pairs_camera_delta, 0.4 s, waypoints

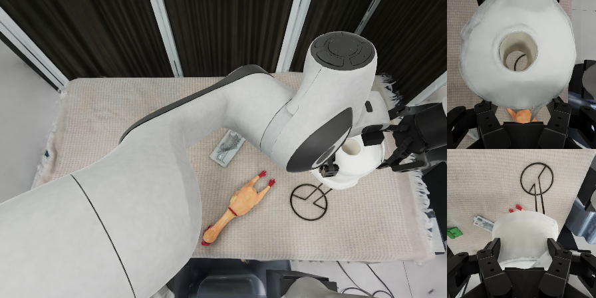R 341 2 571, -47 35 81, 4 93 -38, 63. L 225 14 575, 27 39 88, 4 91 -42, 63. Camera 888, -3 -40 -92

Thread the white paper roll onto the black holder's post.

R: position x=+0 y=+57 z=+0 rotation rx=-1.0 ry=+0.1 rz=+0.3 grip=+1 | L: position x=+19 y=+49 z=+3 rotation rx=+1.4 ry=+0.7 rz=-0.1 grip=-1
